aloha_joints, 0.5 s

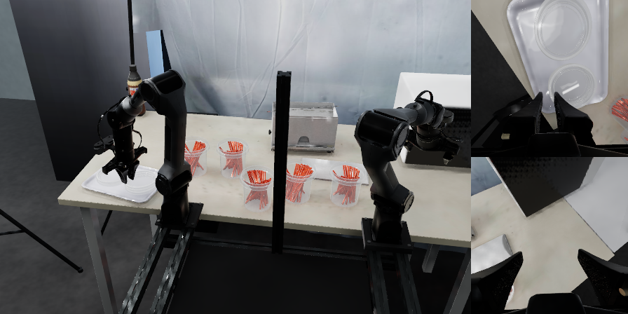R joints -35 55 -34 4 40 -6, 200 -428 193, 50 -30 -81, -52 -85 0, 100. L joints 59 84 -36 3 44 -3, 108 494 69, 4 6 -100, 87 -48 0, 21. Camera -966 -34 836, 85 14 -52, 16 -99 0
[1.027, 1.468, -0.625, 0.053, 0.768, -0.045, 0.21, -0.612, 0.963, -0.589, 0.069, 0.695, -0.107, 1.00]

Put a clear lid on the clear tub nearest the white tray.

[1.019, 1.510, -0.599, 0.057, 0.698, -0.054, 0.20, -0.613, 0.964, -0.590, 0.069, 0.695, -0.107, 1.00]
